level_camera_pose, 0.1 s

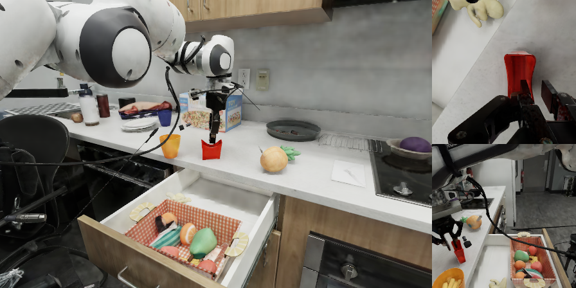R -17 283 791, -12 99 -8, -11 7 99, 22. Camera 551, 0 36 93, 100 1 0
R496571448488599492489507599022

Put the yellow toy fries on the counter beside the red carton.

R495564442488599491490508599022
